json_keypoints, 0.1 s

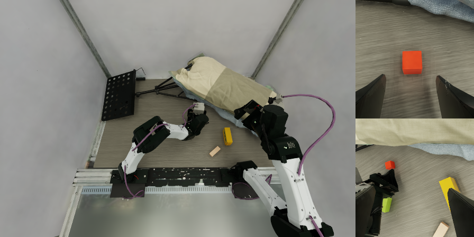R 230 -282 273, 88 -6 -47, -31 -82 -47, 87. L 373 -89 50, 94 -14 -32, -15 -99 -1, 59. Camera -110 12 854, 49 2 -87, -1 -100 -3
{"right": {"points": [124.3, -274.9, 330.0, 246.5, -238.1, 298.5, 212.9, -326.3, 247.6]}, "left": {"points": [261.0, -72.2, 88.6, 367.3, -128.6, 49.8, 379.4, -50.1, 50.4]}}

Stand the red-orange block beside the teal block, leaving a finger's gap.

{"right": {"points": [124.3, -274.9, 330.0, 246.6, -238.1, 298.6, 213.0, -326.3, 247.8]}, "left": {"points": [285.7, -79.3, 68.2, 392.6, -134.6, 29.6, 404.0, -56.2, 30.1]}}
